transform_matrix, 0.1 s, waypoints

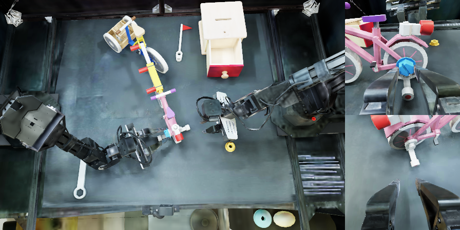R -63 -130 63, -12 65 -75, 99 12 -6, 25. L -81 1 46, 35 -94 -1, -93 -35 -7, 24. Camera -290 -27 914, 30 0 -95, -3 -100 -1
right matrix: -0.047 0.991 -0.123 -0.063 0.749 0.117 0.653 -0.130 0.661 -0.062 -0.747 0.063; gripper: 0.025
left matrix: -0.062 -0.934 0.351 -0.081 -0.037 -0.349 -0.936 0.001 0.997 -0.071 -0.013 0.046; gripper: 0.024

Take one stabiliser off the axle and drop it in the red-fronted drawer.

right matrix: -0.029 0.989 -0.145 -0.050 0.715 0.122 0.688 -0.108 0.698 -0.083 -0.711 0.049; gripper: 0.024
left matrix: -0.060 -0.935 0.350 -0.081 -0.036 -0.348 -0.937 0.001 0.998 -0.068 -0.013 0.046; gripper: 0.000
